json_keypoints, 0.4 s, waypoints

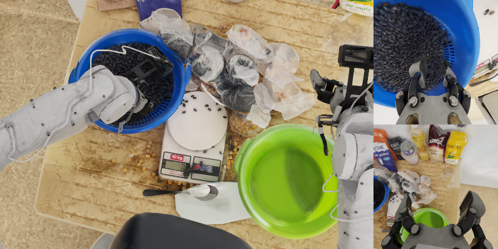R 552 -238 304, 79 13 -60, 16 -99 0, 120. L 453 170 77, 27 -18 -95, -56 -83 0, 33. Camera 185 -7 1277, 19 5 -98, 25 -97 0
{"right": {"points": [457.5, -253.7, 376.8, 540.4, -168.8, 304.5, 563.3, -307.1, 304.2]}, "left": {"points": [421.0, 192.3, 190.2, 438.5, 148.0, 76.8, 468.3, 192.3, 76.7]}}

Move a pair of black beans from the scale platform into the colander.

{"left": {"points": [439.2, 107.6, 255.6, 451.6, 59.6, 143.0, 487.7, 100.1, 142.7]}}
